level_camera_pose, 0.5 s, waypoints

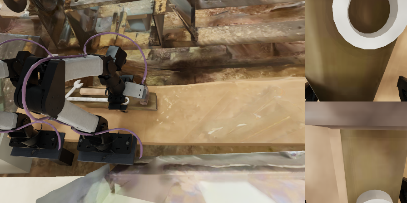R -298 861 475, 6 100 -2, -17 0 -98, 89. L -640 851 503, -1 100 -3, 3 -3 -100, 89. Camera 886, -20 87 46, 97 23 0
R425715369506600498483500402089 L340713376499600497503497400089

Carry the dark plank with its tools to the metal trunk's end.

R425702368505600495482496402089 L340699377499600496503496400090
